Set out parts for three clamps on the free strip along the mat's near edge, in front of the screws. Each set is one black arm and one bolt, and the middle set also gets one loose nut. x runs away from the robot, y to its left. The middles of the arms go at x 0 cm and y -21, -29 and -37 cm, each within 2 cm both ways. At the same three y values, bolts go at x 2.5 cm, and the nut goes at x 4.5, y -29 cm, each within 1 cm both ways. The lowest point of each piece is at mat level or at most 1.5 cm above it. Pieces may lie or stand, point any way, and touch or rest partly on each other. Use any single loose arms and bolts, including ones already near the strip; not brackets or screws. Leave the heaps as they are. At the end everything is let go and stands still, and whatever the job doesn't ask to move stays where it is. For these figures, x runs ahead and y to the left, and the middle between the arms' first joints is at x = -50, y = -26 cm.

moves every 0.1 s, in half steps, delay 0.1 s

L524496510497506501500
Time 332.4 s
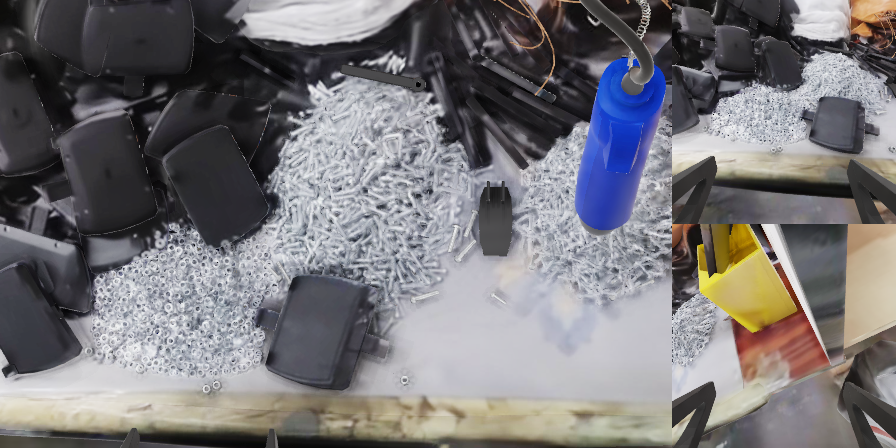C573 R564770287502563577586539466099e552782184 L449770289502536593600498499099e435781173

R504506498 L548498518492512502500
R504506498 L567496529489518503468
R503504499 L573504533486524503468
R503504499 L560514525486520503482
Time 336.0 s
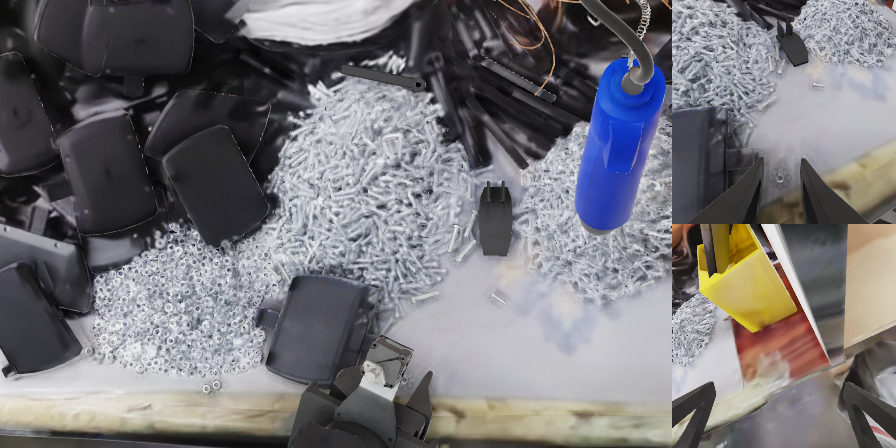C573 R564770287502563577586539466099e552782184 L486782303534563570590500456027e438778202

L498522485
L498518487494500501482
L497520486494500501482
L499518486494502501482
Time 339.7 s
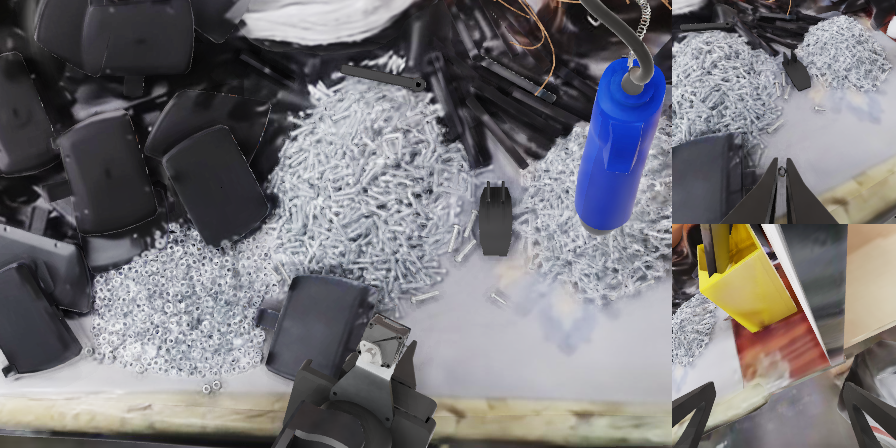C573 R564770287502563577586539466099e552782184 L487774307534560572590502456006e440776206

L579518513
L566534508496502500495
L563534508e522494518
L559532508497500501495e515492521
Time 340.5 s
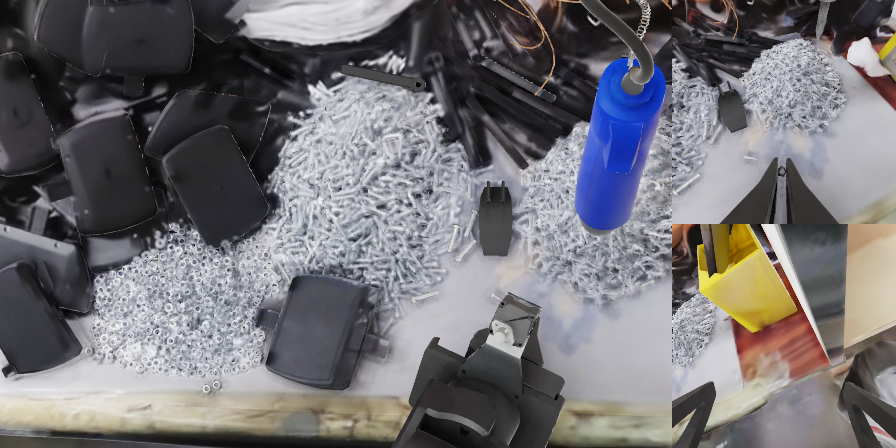C573 R564770287502563577586539466099e552782184 L509777311537556574590500456006e451775213

L521530501e491492515
L519524500
L503528502
L502532501
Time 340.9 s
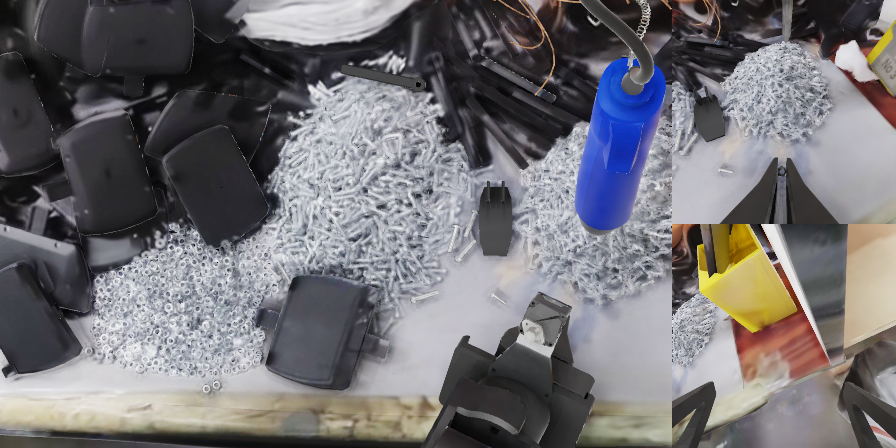C573 R564770287502563577586539466099e552782184 L514778312538556574589499455006e452774215

L504530500e485494509
L503530499e481494512
L500526500499502506495
L490526501
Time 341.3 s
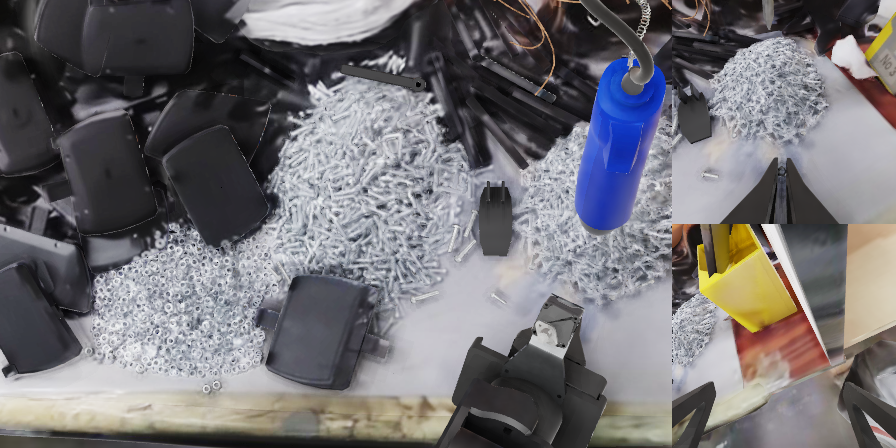C573 R564770287502563577586539466099e552782184 L517780312538556574589499455006e451773217

L491522499
L491518499
L491518499
L491518499
L491518499
L491518499
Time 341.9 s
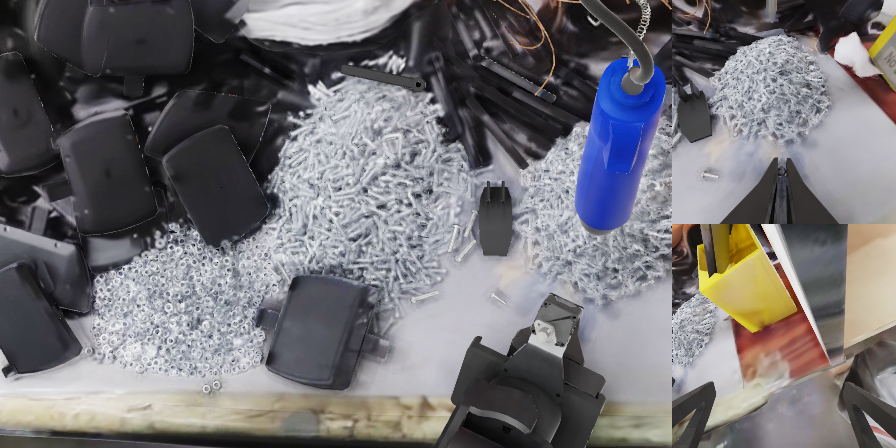C573 R564770287502563577586539466099e552782184 L516781312538556574589499455006e451773217

L492514498
L497508498
L498506499
L499506497
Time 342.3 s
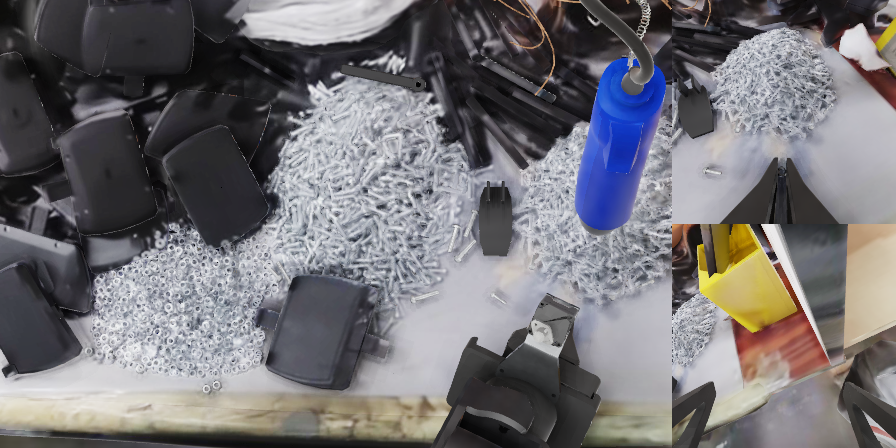C573 R564770287502563577586539466099e552782184 L516783312537557573589500455006e451773217

L499506497
L499504497
L499504497
L498504499
L498504499
L498504499
L498504499
L499504497
L499504497500500500514
L498504499500500500512
L498504499500500500509
L498504499
L499506497
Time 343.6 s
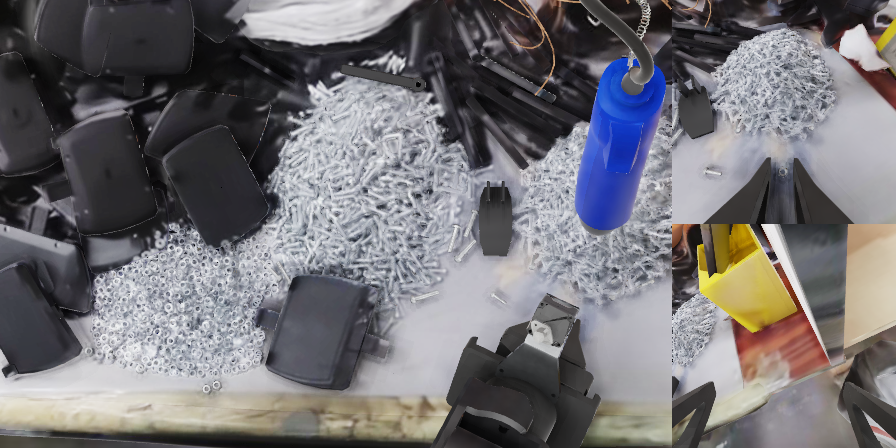C573 R564770287502563577586539466099e552782184 L515783312537557574589500455017e450773217

L499504497
L500490504
L500474512
L489464514501506503500
L478456512501512503500
L460466511500518507500e437476534
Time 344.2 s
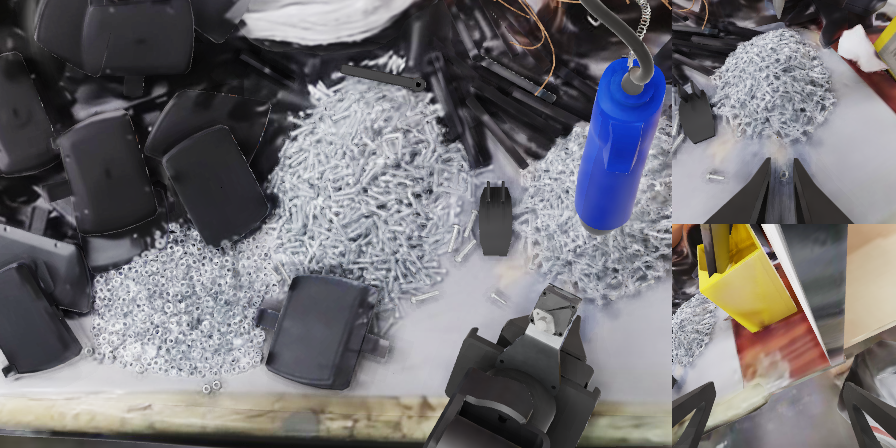C573 R564770287502563577586539466099e552782184 L515781313538560571588500452017e448771219

L458468511500526507500e428468538
L458472514502532513507
L465476511498530511507
L464482513495530511507
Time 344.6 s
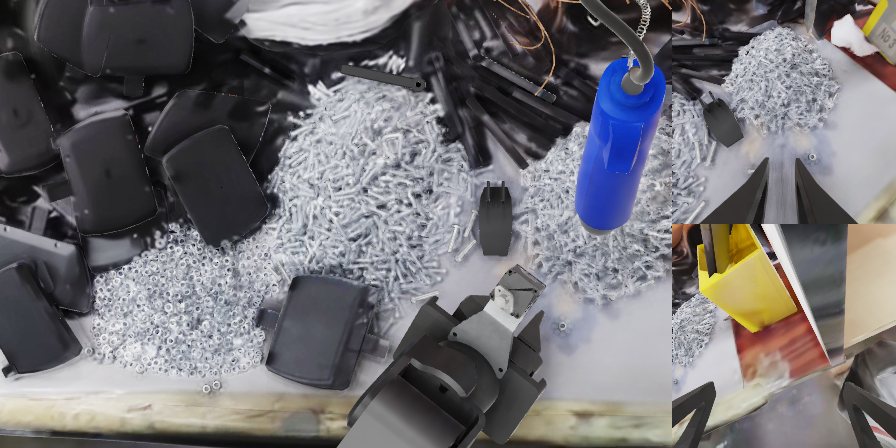C573 R564770287502563577586539466099e552782184 L508778313547563561578503437019e437767225

L461492514494528513500
L459496517495528516506
L463498515493528515505
L462498516492528514505
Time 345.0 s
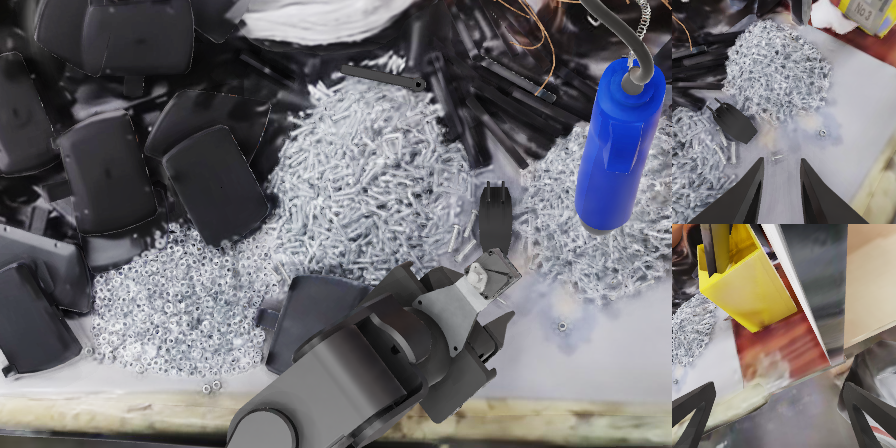C573 R564770287502563577586539466099e552782184 L502775314556570545558506418028e427757234

L462500516492528514500
L462504519492524514500
L468506518493520512500
L474506515494516510500
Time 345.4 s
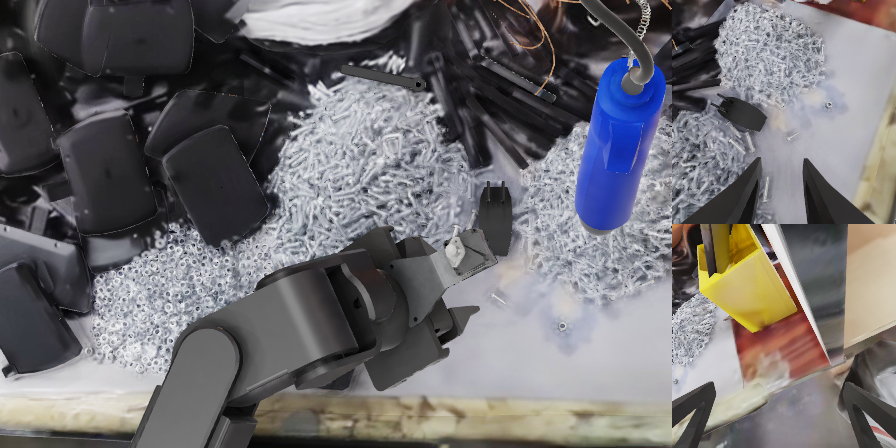C573 R564770287502563577586539466099e552782184 L496774316557577529538506408031e422747242

L483510508494510506500
L487514506498504503500
L490516501498504503500
L488514500498506503500
